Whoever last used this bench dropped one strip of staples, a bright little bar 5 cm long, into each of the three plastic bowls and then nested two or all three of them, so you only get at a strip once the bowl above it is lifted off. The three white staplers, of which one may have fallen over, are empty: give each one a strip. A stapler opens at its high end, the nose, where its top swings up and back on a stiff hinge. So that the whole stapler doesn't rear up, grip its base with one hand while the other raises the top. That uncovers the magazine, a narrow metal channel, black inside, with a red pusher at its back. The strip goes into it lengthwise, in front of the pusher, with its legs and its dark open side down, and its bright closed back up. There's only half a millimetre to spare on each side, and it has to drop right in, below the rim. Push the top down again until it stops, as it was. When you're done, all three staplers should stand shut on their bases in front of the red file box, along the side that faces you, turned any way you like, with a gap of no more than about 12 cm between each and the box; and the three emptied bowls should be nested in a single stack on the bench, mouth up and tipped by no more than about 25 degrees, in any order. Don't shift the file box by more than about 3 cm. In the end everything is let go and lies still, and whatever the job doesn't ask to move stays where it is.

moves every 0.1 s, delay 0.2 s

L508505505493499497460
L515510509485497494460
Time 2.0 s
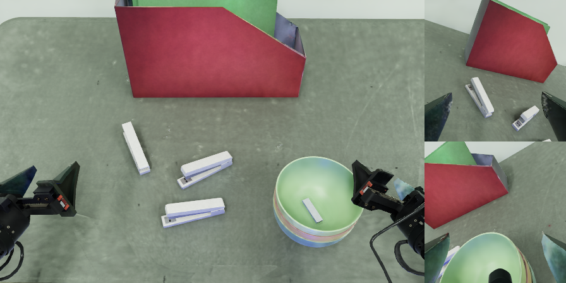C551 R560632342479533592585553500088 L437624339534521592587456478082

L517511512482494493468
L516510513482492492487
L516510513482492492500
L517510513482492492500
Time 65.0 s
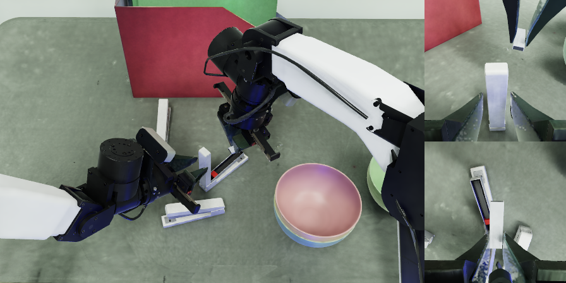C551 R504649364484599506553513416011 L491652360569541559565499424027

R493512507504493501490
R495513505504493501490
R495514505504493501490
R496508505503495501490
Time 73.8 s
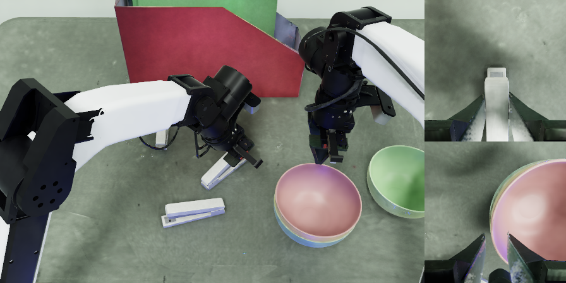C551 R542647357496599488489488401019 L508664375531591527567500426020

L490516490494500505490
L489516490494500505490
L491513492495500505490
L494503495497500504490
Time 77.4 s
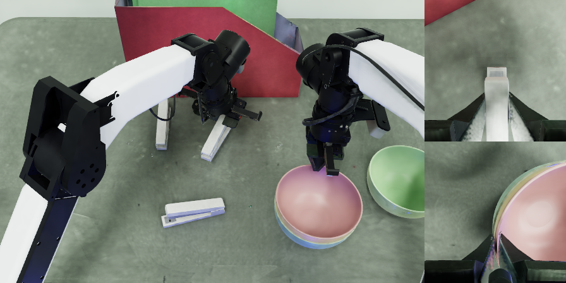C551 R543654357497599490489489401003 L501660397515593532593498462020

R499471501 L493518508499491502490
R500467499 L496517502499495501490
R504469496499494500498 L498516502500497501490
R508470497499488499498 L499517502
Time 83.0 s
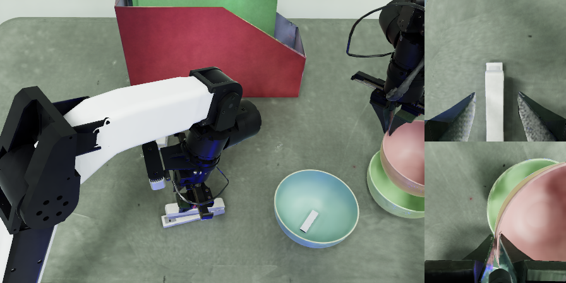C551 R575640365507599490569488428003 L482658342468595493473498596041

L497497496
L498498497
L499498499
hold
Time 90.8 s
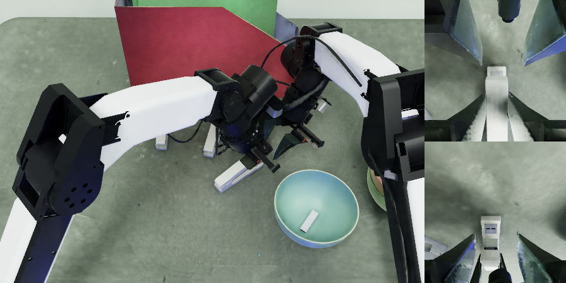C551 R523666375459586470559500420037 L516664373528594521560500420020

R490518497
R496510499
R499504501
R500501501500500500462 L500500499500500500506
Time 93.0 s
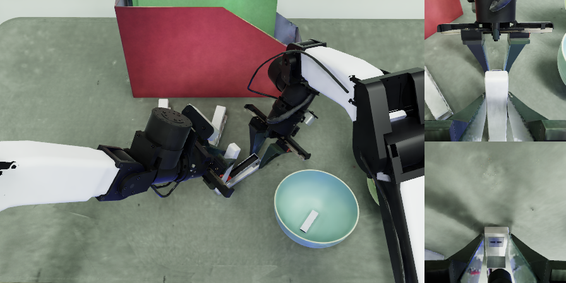C551 R518673372457585468560500420022 L502651362570550551560500420020

L491499492505500493500
L494500495502500496500
L497500498
L499500499
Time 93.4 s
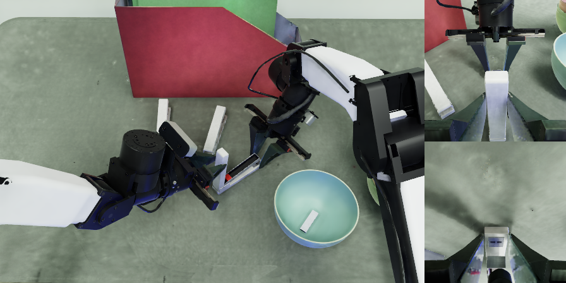C551 R518673372457585468560500420022 L499651360573541554560500420020

hold
R500501500500500499516 L499500499499500500514
R500501500500500499516 L499500499499500500506
R497500498499500501514 L500497500
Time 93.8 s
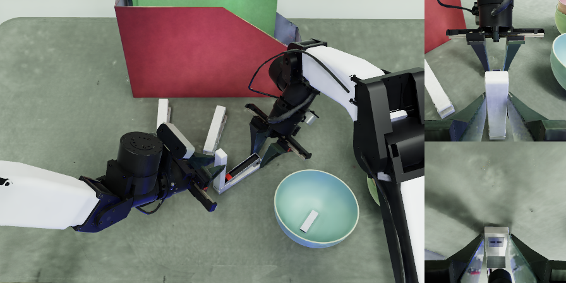C551 R520673374459586470560501420029 L499652360573543553559499419027

R492500494498499503500 L502492502
R493499494498499503500 L502492502
R494499495497500503500 L502493502
R494499495498500503500 L501495502
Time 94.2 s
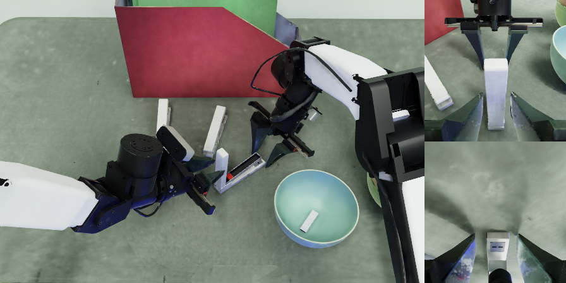C551 R520673374460587471560501420037 L499652359573543553559499419027

R501486499500499501488 L501497501
R508473504502498499487
R512467507503498498492
R512464497506497496500
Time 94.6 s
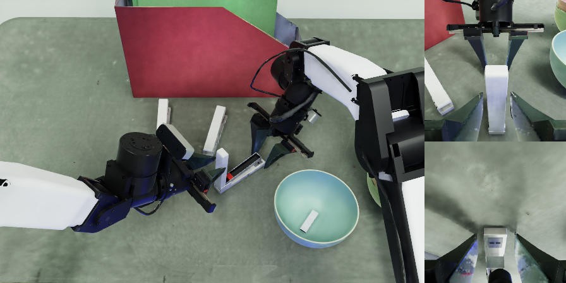C551 R521668374460587470561501421026 L499651360574542553559499419027

R512464488508495494500
R510462485509495493500
R508471482508495494500
R510480478507495494500
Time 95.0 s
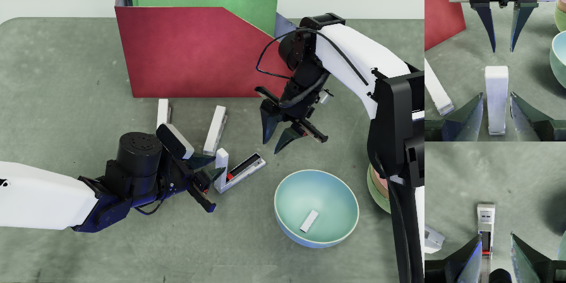C551 R525656371468592476565503424026 L499651360574542553559499419027

R511486477507496494500
R510489478508496495500
R510492478508496495500
R511494479508495495500
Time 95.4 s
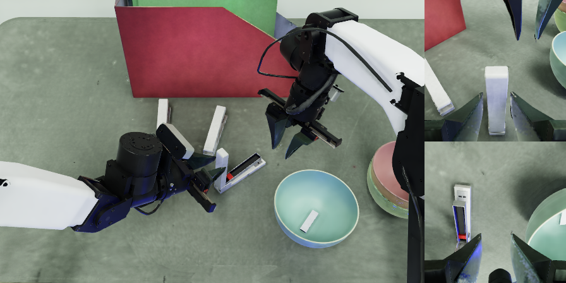C551 R529652360477595481570502428026 L499651360574542553559499419027

R510496478508495495500
R510498478508496495500
R510499478508496495500
R510500479508496494500
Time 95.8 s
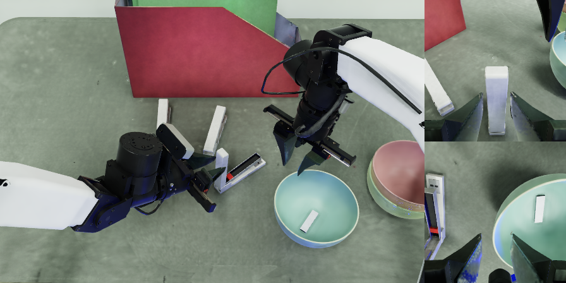C551 R533652351484598486574502432026 L499651360574542553559499419027

R509502482508496495500
R508502485507497496500
R507501489506498497500
R503499496505499498500
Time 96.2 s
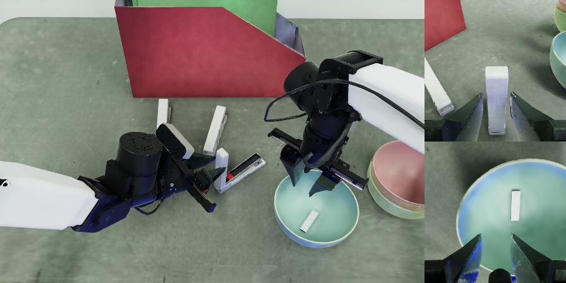C551 R537654342493599492578500438026 L499651360574542553559499419027

R502500497504500499500
R502501497504500499500
R503500496504500499500
R502500497504500499500
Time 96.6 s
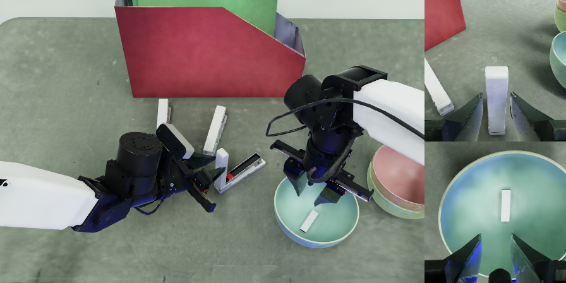C551 R538655339496600494579500439026 L499651360574542553559499419027

R502500497504500499500
R502500497503499499500
R502499498503500499500
R501498500503500500500
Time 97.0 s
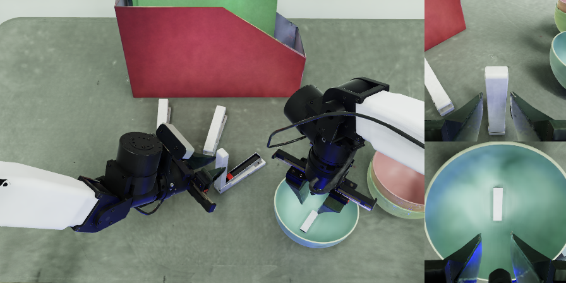C551 R539657336498600496580499440026 L499651360574542553559499419027

R500497502
R499496503
R499496503
R499496503
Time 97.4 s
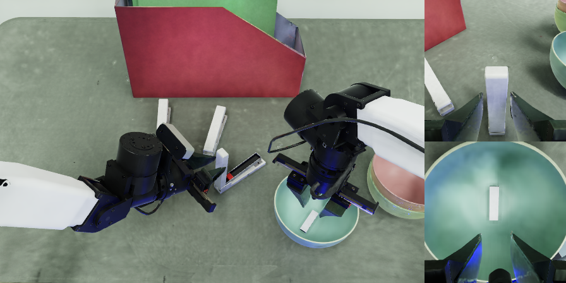C551 R540656336499600497580499440026 L499651360574542554559499419027

R500497503
R500497503
R500498502
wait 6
R499510500
R499520500
R500527499
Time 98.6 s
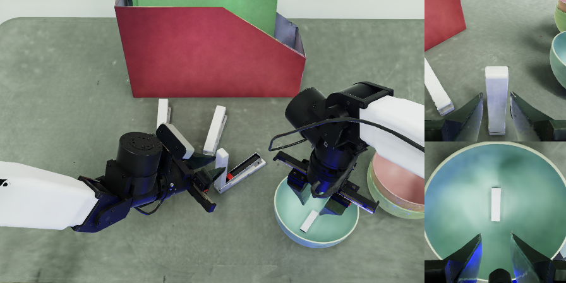C551 R539658337498600499580501440026 L499651360574542554559499419027

R499525499
R499517500
R499514500
R500514499
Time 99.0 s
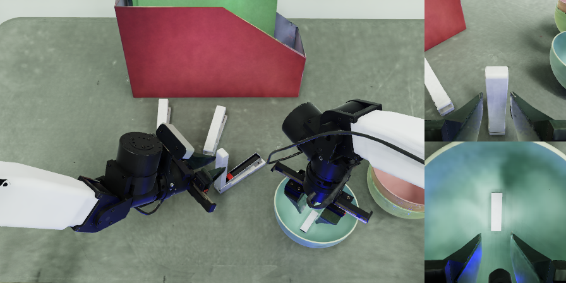C551 R539665337498600499580501440026 L499651360574542554559499419027

R500515499
R500512499
R500509499
R501509498
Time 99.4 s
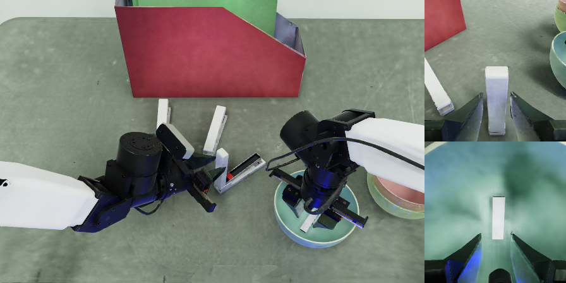C551 R539669337498600499580501440026 L499651360574542554559499419027

R501510498
R501510498
R501509499
R501506498
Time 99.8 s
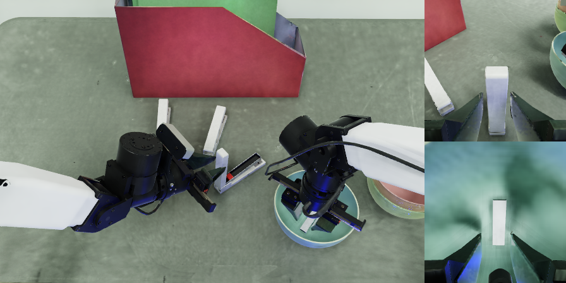C551 R539672337498600499580501440026 L499651360574542554559499419027

R501504498
R501502498499500500475
R501502497499500500475
R501502497499500500487
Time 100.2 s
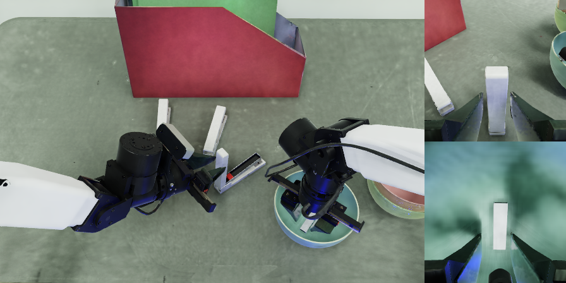C551 R539673337498600499580502440012 L499651360574542554559499419027

R500502497499500500489
R500502497499500500489
R500502497499500500489
R500502498
R500502498
R500501498
R500501498
R500501498
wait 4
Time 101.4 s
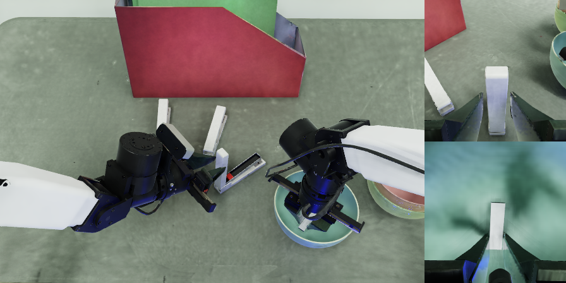C551 R539672337498600499580501440012 L499651360574542554559499419027

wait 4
R500480499
R500460498
R498442502501502501490
R496439506502504502490
R490455511502505502490
R484471516502505503490
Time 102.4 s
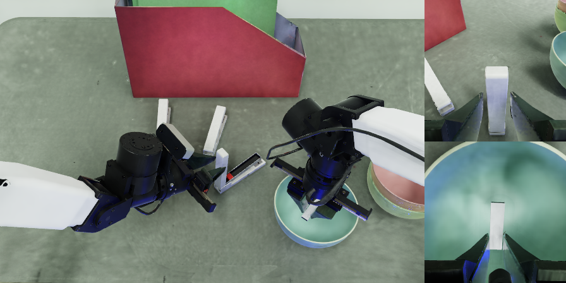C551 R538654338496600500578503438012 L499651360574542554559499419027

R480485520502506503490
R479489522503506504490
R479492523503506504490
R478492524503505504490
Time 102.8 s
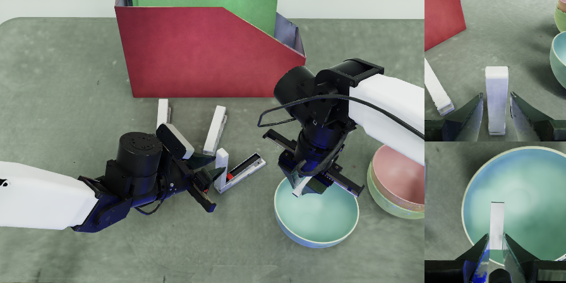C551 R532650344494600501574505433012 L499651360574542554559499419027

R477493525504505504490
R477493525504506504490
R477494526504506504490
R477495525504506504490
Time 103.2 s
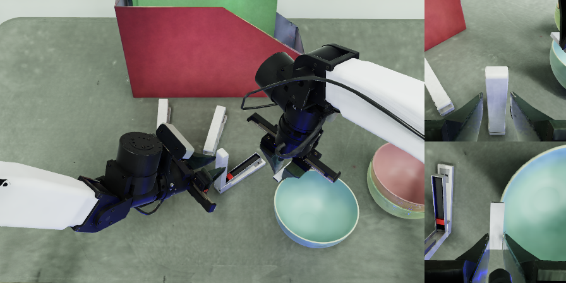C551 R524650352490599503570509429012 L499651360574542554559499419027

R477497525504505504490
R477499525503505505490
R479504524503506505490
R480507522503506504490
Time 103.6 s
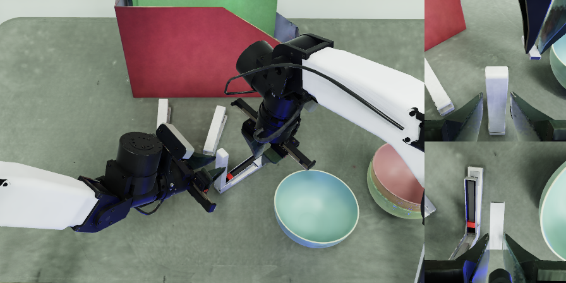C551 R515651361486599506564513424012 L499651360574542554559499419027

R487503515503504503490
R492506511503503503490
R494509509504503503490
R495512509503503503490
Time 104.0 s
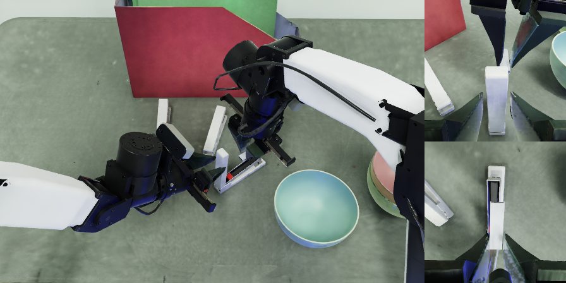C551 R511656365484598508560516421012 L499651360574542554559499419027

R496506508503502502490
R497503507502501502490
R498503505
R499505505
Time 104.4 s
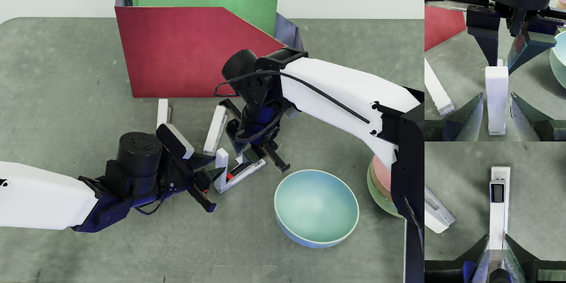C551 R510660366483598509558517421012 L499651360574542554559499419027

R499504505
R499504505
R499504505
R499502505
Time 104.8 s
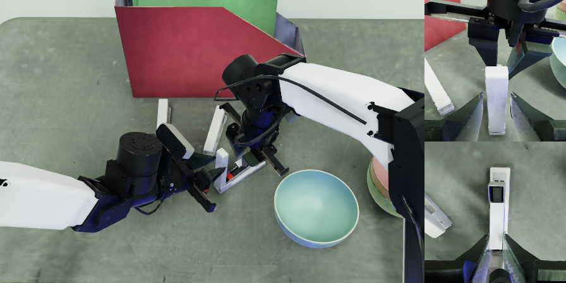C551 R510663366482598508558517420012 L499651360574542554559499419027

R499499505
R499497505
R499497505
R499496505
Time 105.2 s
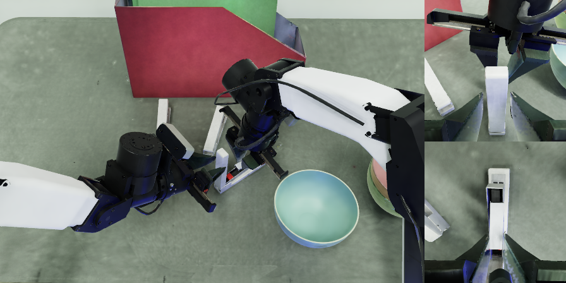C551 R510664366482598509558517420011 L499651360574542554559499419027

R499496505
R499496504
R499497503
R499498502
hold
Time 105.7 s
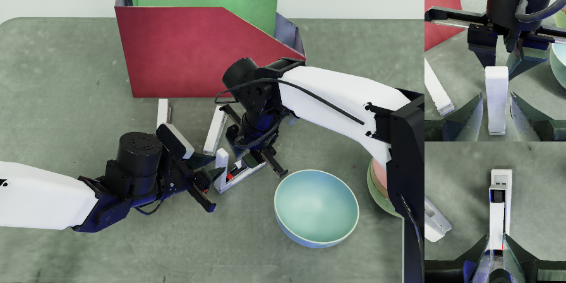C551 R510664367482598509558518420011 L499651360574542554559499419027

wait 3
R500502500
R499505499501499499490
R499506498
R500506498
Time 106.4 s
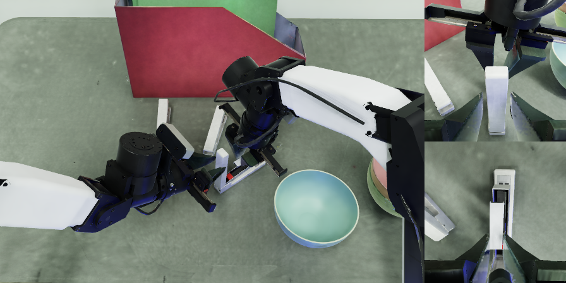C551 R509664367482598511558520421011 L499651360574542554559499419027

R502505498
R503504497
R503503497
R503502497
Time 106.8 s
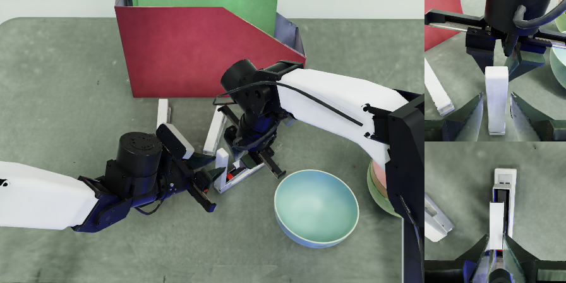C551 R509665367482598510558519421011 L499651360574542554559499419027

R502501498
R502502499
R501503500
R501504500
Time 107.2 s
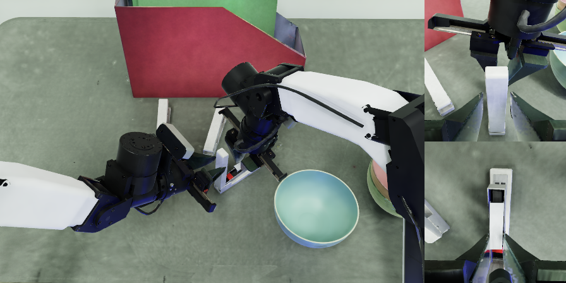C551 R510666366482598510558519421011 L499651360574542554559499419027

R501504500
R501504500
R501504500
R501503500
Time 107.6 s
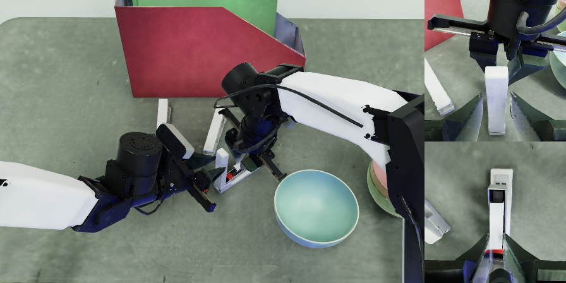C551 R509666367482598511558519421011 L499651360574542554559499419027

R501502500
R501502500
R501502500
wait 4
R500500500500500500514
R500500500500500500507
R500500499499500500505
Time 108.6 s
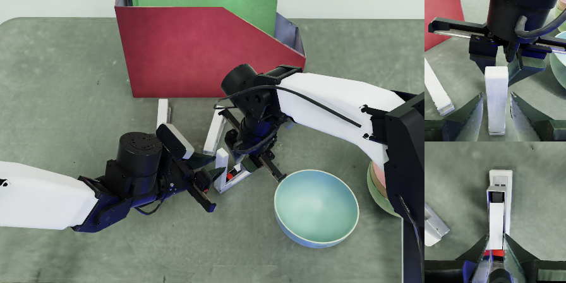C551 R510667367482598511558519421017 L499651360574542554559499419027

hold
hold
hold
hold
